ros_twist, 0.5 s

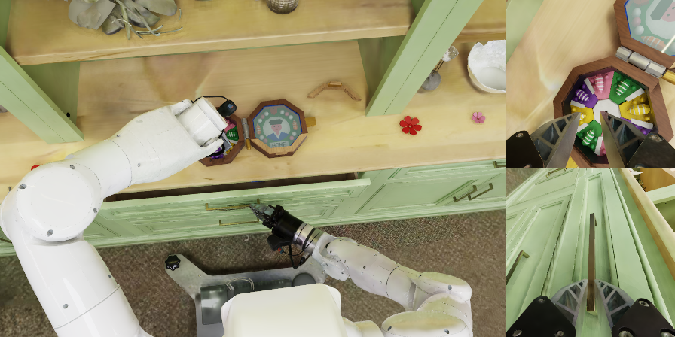R 396 -4 66, 62 76 -19, 30 0 96, 9. L 567 91 277, 45 -5 -89, -74 -57 -35, 22. Camera 89 35 1233, 34 -4 -94, -11 -99 0

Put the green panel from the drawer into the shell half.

right_twist: {linear: {x: 0.055, y: -0.002, z: 0.000}, angular: {x: 0.00, y: 0.00, z: 0.00}}
right_gripper: {position: 0.000}
left_twist: {linear: {x: -0.028, y: 0.128, z: 0.004}, angular: {x: -0.36, y: -0.42, z: 0.66}}
left_gripper: {position: 0.023}
